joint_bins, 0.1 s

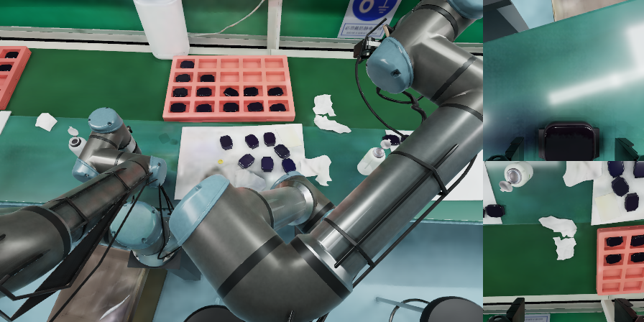R joints 44 -127 110 -95 -70 -40, 372 -323 427, 49 -1 -87, 4 100 1, 88. L joints 81 -112 157 -136 -90 8, 237 357 18, 0 0 -100, 29 96 0, 88. Camera -185 -14 930, 47 2 -88, 4 -100 0

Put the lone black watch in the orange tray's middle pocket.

128 128 128 128 128 128 255 128 129 128 127 128 128 255
